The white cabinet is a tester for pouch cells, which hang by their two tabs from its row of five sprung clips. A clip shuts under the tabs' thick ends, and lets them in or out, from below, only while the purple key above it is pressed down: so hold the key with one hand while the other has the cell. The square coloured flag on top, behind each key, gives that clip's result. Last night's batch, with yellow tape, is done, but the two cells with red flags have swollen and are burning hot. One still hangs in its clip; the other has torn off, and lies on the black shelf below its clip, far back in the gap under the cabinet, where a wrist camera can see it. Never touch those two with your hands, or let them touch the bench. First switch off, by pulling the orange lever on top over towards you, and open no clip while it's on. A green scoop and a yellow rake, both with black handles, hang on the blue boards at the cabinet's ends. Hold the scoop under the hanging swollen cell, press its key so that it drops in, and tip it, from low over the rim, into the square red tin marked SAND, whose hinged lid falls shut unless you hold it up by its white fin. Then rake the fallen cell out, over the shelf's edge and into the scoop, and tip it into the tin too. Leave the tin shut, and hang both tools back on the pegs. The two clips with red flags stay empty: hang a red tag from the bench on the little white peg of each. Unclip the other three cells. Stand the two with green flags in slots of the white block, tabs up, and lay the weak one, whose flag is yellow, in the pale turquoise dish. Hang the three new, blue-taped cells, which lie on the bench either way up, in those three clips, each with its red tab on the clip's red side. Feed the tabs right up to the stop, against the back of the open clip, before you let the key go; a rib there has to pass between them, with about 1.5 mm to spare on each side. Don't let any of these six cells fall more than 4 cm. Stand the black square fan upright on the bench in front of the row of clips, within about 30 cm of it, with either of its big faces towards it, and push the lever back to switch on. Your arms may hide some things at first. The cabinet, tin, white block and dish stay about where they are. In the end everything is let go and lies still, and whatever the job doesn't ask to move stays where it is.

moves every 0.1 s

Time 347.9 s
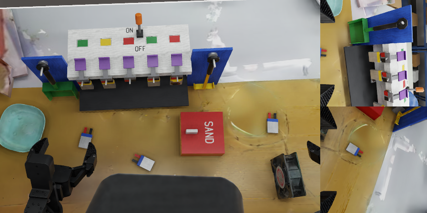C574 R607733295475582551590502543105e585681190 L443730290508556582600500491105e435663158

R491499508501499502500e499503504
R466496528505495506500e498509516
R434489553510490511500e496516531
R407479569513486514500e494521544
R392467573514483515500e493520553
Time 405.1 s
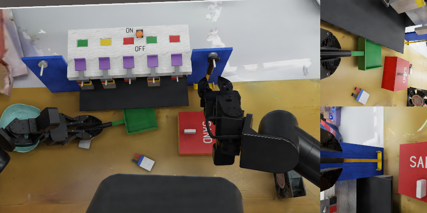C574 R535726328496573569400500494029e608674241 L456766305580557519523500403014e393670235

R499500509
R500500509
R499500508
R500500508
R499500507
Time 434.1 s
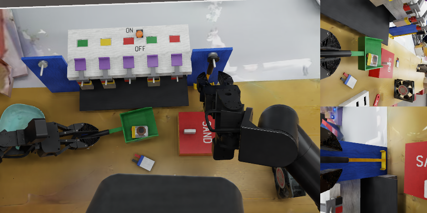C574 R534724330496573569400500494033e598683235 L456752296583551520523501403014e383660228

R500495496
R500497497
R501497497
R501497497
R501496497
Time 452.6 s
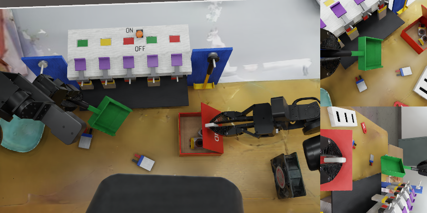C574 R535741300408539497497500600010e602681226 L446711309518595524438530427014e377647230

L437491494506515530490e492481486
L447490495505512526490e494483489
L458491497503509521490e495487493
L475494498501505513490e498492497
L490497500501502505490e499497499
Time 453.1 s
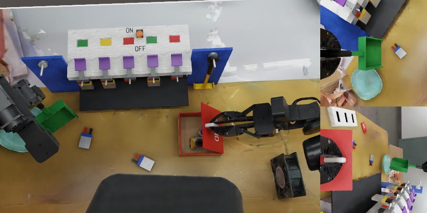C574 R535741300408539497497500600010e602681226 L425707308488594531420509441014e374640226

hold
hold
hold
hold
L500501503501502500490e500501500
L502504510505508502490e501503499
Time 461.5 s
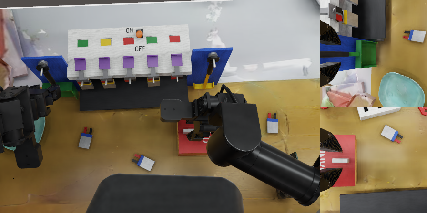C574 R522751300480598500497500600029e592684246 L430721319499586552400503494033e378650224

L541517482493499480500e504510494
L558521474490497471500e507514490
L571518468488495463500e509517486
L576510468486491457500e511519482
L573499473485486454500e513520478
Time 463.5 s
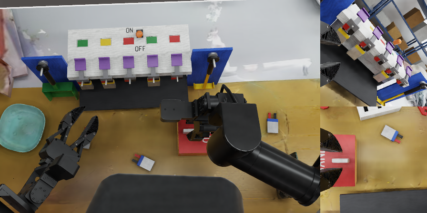C574 R522751300480598500497500600029e592684246 L454731307540532586570550449033e398667187

hold
L497497507500494497500e506505498
L488493520499481488500e521516495
L482492530497467479500e539528492
L485497528493461473500e553534494
L498501519490464471500e558533498
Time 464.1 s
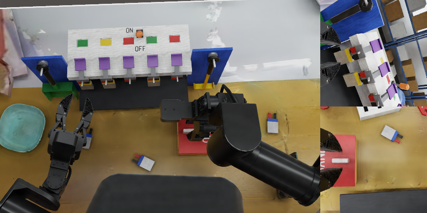C574 R522751300480598500497500600029e592684246 L447731317505534594597521487033e412676184

L510502511490472474500e553526502
L513500506494484482500e536516503
L508498504498494492500e515507502
L502500502
hold
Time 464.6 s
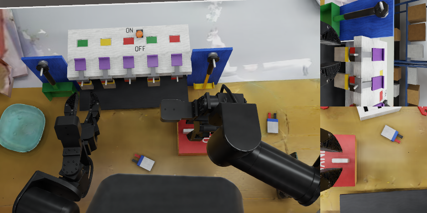C574 R522751300480598500497500600029e592684246 L450731319494542590600500506033e425682184

hold
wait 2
R492497503501499502500e498500503
R471486510503495507500e494499511
R443470518506489514500e488498521
R420452522509485520500e483495529
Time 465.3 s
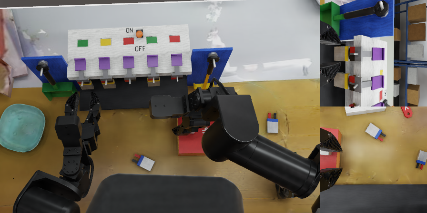C574 R507744304467595502488494599029e589683251 L450731319494542590600500506033e425683184

R410439519510483523500e480493533
R409430512510482524500e479490534
R418429504509484523500e481489532
R436438498508487519500e485489526
R461459496505492511500e490492516
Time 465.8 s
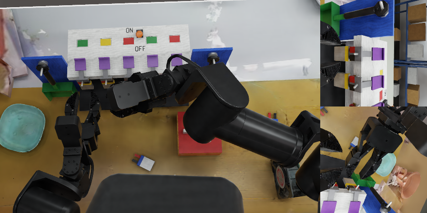C574 R469714308435576502469471591029e581679265 L450731319494542590600500506033e425683184

R484482498502496504500e495497507
R495495499
hold
R499498501
R499498501
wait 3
R498499501500501501500e500500500
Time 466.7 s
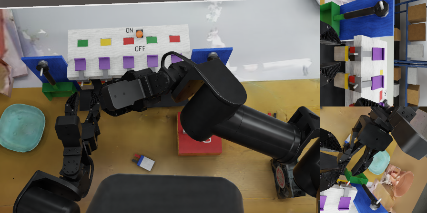C574 R467711308434575502468469590029e580678267 L450731319494542590600500506033e425683184

R493498503499502503500e498500501
R488498506497504505500e496498504
R483498511495506506500e494497507
R481497515494509507500e493495509
R479497518493511508500e492494510
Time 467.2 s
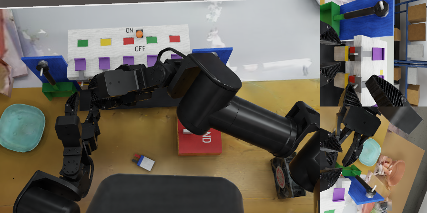C574 R459709313426567504481474595029e578677270 L450731319494542590600500506033e425683184

R479498521492512508500e491494511
R480498523492513507500e490493512
R483499525491514506500e490492512
R486500525491515505500e490492512
R490502525491515503500e491492511
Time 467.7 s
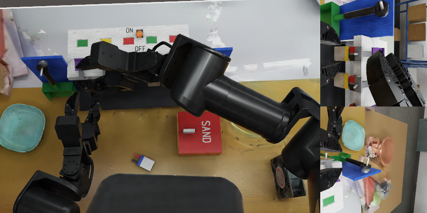C574 R450708325419557514509488599029e573673275 L450731319494542590600500506033e425683184

R492502522492514502500e491493510
R494502520493513501500e492493508
R497503516494510501500e494494507
R499504512496508500500e496495505
R500503507497505500500e497497503
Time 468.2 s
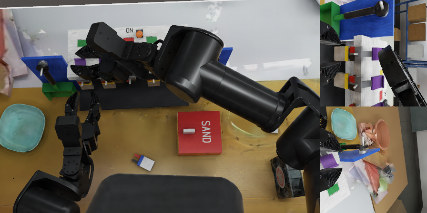C574 R448709333421557523528500596029e570671279 L450731319494542590600500506033e425683184

R499502501e498499501
hold
hold
hold
hold
R500500500501500499471 L499501505500500500512
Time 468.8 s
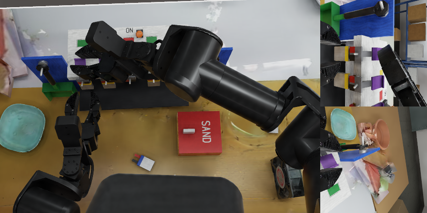C574 R448709333421557523528500596025e570670279 L450731319494542590600500506034e425683184

R500500500501500499471 L499503510500500500512
R500500499500500500479 L499503513500500500509
L500503513e493505514
L500502511e491504513
L499501511
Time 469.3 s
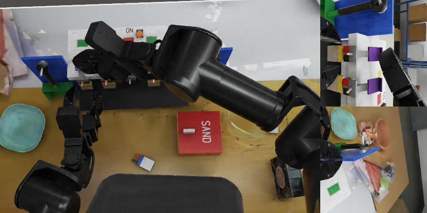C574 R448709333422557523528500596000e570670279 L450733325494542590600500507044e424685190

Re503495504 L499501510
Re503494505 L499501509
R501501501 L500501505
L500501502
R501506501 L500501500500501500460
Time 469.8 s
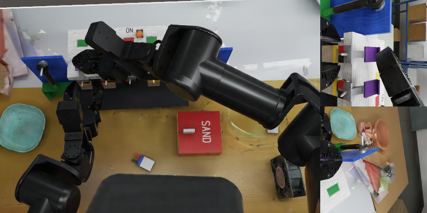C574 R447709333421557523528500596000e571669280 L449733328494542591600500507040e424686192

R501510501 L501500500500501500460
R501512502 L500500500500500500465
R501512502 L500500500500500500468e493499503
R500510503 L500500500500500500468e492499503
R501512503 L500500500500501501468
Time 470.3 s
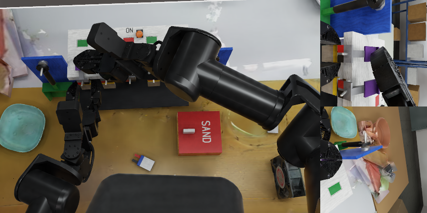C574 R447713335421556523528500596000e570670280 L450733328494542591600500506033e422686193

R501514503 L500500497
R502515502 L500499494
R502512500 L500499495
R503509499e501497502 L500498498
R503508498e502496503 L500501500
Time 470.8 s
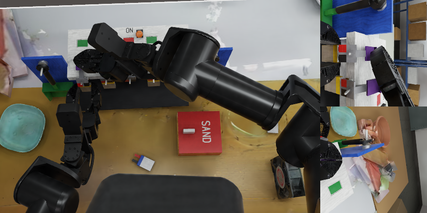C574 R447715336420556524529500596000e570669280 L450733326495542591600500506033e422685192

R503508498 L500504500
R503508498 L500509499
R504508498 L500510500
R504508498 L500509497
R503508498 L501507495
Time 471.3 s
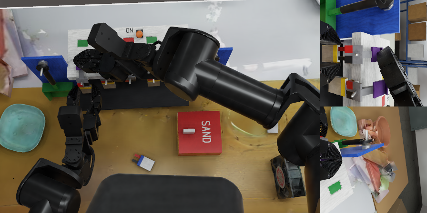C574 R447715336420556524528500596000e570669280 L449737326494542591600500506033e422685192

R503508498 L502505490
R504508498 L502504487
R504505497 L502500486
R504501495 L502497486
R504503496 L501497491
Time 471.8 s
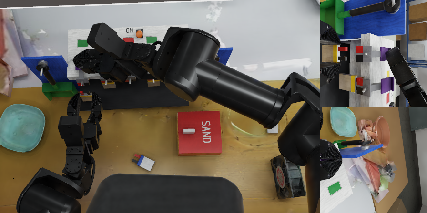C574 R447713335421556524528500596000e571668281 L450738320495542590600500506033e422683188

R504502496e504495504 L501495492
R504500496e504494505 L501490492
R503501497 L500491494
R503500497 L500490495
R503498497 L499487495
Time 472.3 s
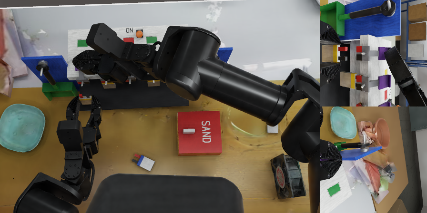C574 R447712334421557523528500596000e572667282 L450734317495542591600500506033e421681185

R503496498 L500485494
R502496500 L500490496
R500495501 L500496499
R501496500
R500495500
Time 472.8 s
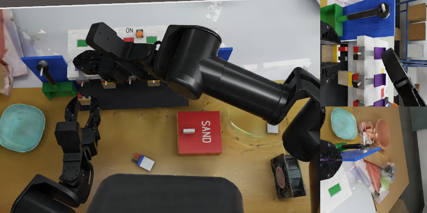C574 R448710333421557523528500596000e572666282 L450731316495542591600500506033e420680183

R500495501
R500496501
R500495500
R500495500e502494505
R500495500e502493505
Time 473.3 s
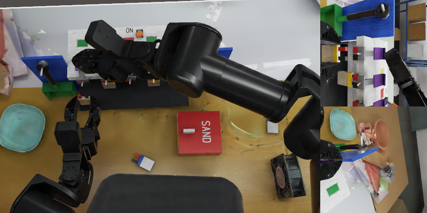C574 R448708333421557523529501596000e572665283 L450731316495542591600500506033e420680183

R501496501
R501496500
R500496500
R500497500
R500498500
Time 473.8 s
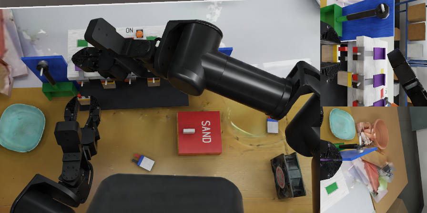C574 R448707334421557523529500596000e573664284 L450731316495542591600500506033e420680183

hold
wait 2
L504501500500501500490e500500500
L514504501501506500490e498500502
L529508501502513499490e496501504
L542514497503518499490e494501506
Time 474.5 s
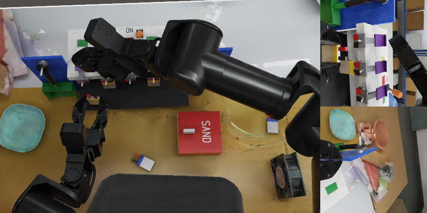C574 R448706334421557523528500596000e573664284 L459732316507540592600499493033e418680185

L554517492503523500490e493501508
L564522482503528501490e491501510
L568524471503532501490e490501511
L569529458501535501490e490501511
L565531446500536501490e490501511
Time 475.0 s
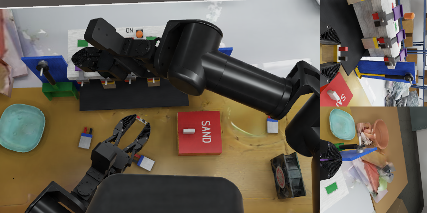C574 R448706334421557523528500596000e573664284 L491742301555535576581501441033e414681189

L557532436500535502490e490500511
L547533429499534502490e491500510
L536531428498531502490e492500509
L523526436497526503490e493499507
L514520448497520502490e495499505
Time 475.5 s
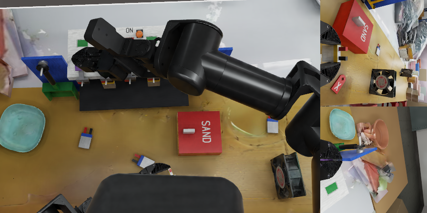C574 R448706334421557523528500596000e573664284 L510756267585539536539501408033e410680194

L507511469499512501490e497500504
L502506487500505501490e499500502
L501502497
hold
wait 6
L499504500
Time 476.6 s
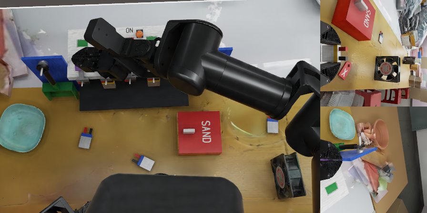C574 R448706334421557523528500596000e573664284 L511758261587540530532501405033e410680194

L498509500
L498507500
L499503500
L500502500
L500504500
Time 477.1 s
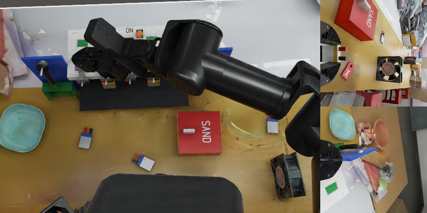C574 R448706334421557523528500596000e573664284 L510761261587540530532501405033e411681195

L500505500
L500505500
L500505500
L500505500
L500506500
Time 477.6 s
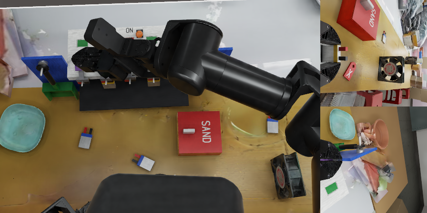C574 R448706334421557523528500596000e573664284 L510763262587539530532501405033e412682196

L500507500
L499509499
L498510499
L500505500
L500503500
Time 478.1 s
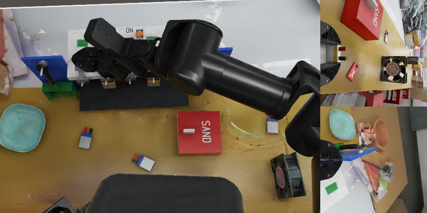C574 R448706334421557523528500596000e573664284 L510766261587540529532501405033e414684197

hold
hold
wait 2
L500500501500500500514
L500500501500500500513
L500500500500500500511
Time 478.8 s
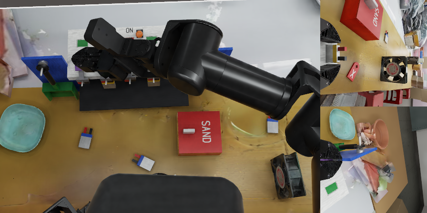C574 R448706334421557523528500596000e573664284 L510766262587540530532501405042e414684197

L499500499499500500505
hold
hold
hold
L496498499
L492496497
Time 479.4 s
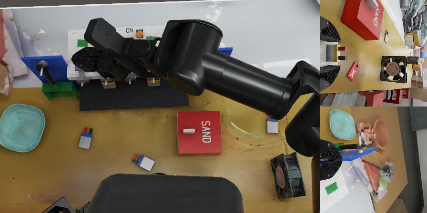C574 R448706334421557523528500596000e573664284 L509766261587540529532500405045e413683197

L490495496
L490493496
L492489498
L493485498
L495482498
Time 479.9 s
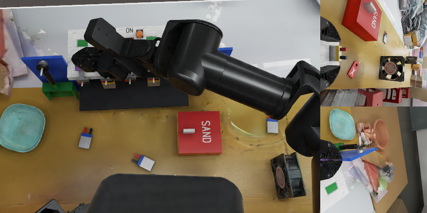C574 R448706334421557523528500596000e573664284 L505761260587540529532500405045e408679195

L495481498
L498488500
L499495500
hold
hold
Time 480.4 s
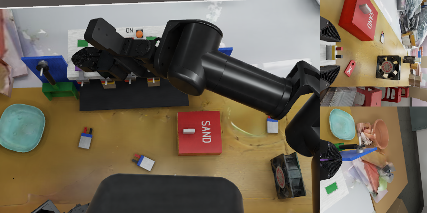C574 R448706334421557523528500596000e573664284 L504757259587540529532500405045e405677194

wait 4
L498500504500498500500e500500501
L493500515499495500500e498500503
L486501528498490501500e494499508
L478500542497486501500e491499512
L471500548495483501500e488498515
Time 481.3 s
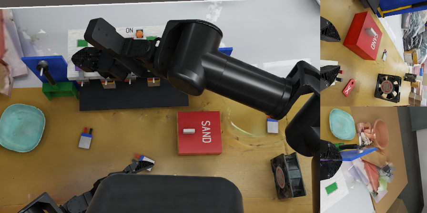C574 R448706334421557523528500596000e573664284 L497758273580543542548496412045e402676197

L465502553493480502500e486496518
L461504551491480503500e485495520
L459505546490480504500e484494521
L457506540488480505500e483492521
L459507530487481506500e483490522
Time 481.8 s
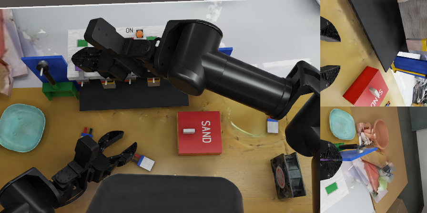C574 R448706334421557523528500596000e573664284 L476762296556559559578486439045e395673207

L461507520486483506500e483489521
L465507509485487507500e484488520
L468506501485489507500e485487518
L473502495486491507500e487487517
L477501489487494507500e488488514
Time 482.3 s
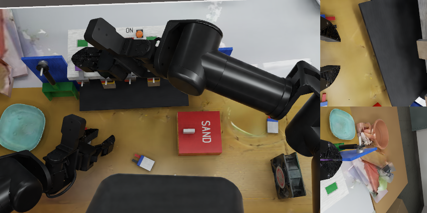C574 R448706334421557523528500596000e573664284 L458766298533580550592485463045e388667216

L482499488489496506500e490489512
L486498488490498505500e492491510
L491497490493499504500e495493507
L495497495497500503500e497496504
L499499498e499498502
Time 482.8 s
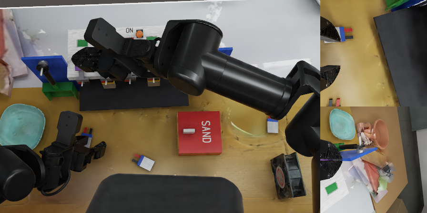C574 R448706334421557523528500596000e573664284 L452765293525588540594488468045e385663220

hold
hold
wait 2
L496502501498498501500e501502503
L486509502493494505500e505506509
L478514503488490509500e509512517
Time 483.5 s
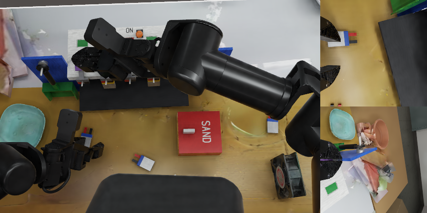C574 R448706334421557523528500596000e573664284 L449768292518592535596491474045e386665222

L478511503485490510500e513515524
L484503503485493509500e514514527
L490497505488497507500e512511525
L496495507493499504500e509507518
L499497505497499502500e504503509
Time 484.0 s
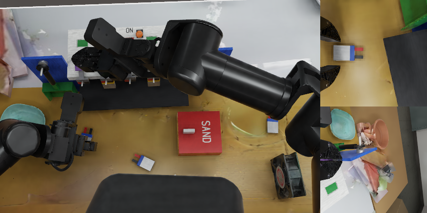C574 R448706334421557523528500596000e573664284 L443768293503599516599500483045e392670232

L500499503
hold
hold
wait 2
L500506500
L499510501500501500500
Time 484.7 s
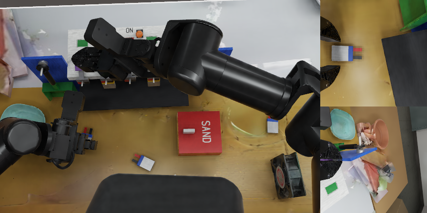C574 R448706334421557523528500596000e573664284 L443770293502599516599500483045e393670233

L500512501
L500511502
L501510502
L500510502
L500506501
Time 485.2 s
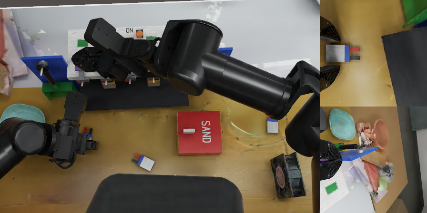C574 R448706334421557523528500596000e573664284 L443775294502599516599501483045e394672234

L500502500
hold
hold
L500500501500501500460
L500500501500501500460
